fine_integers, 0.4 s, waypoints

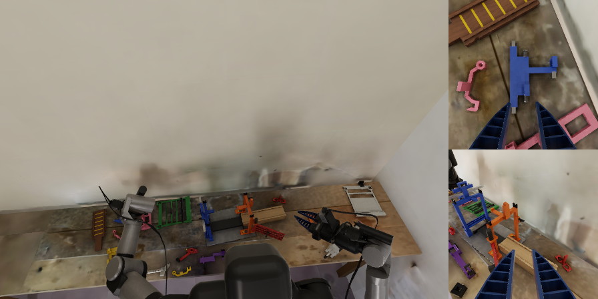R 327 -283 269, 67 66 -32, 70 -71 0, 22. L 494 518 63, 20 47 -86, 95 -32 5, 31. Camera -65 41 1203, 65 -4 -76, -9 -100 -3
32744,-28310,26921,-20805,-8509,-14883,2171,49401,51841,6316,-22621,-16484,-6594,3132

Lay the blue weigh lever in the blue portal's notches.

32741,-28334,26926,-20808,-8493,-14880,2102,50818,53444,2593,-22735,-16556,-6531,3170
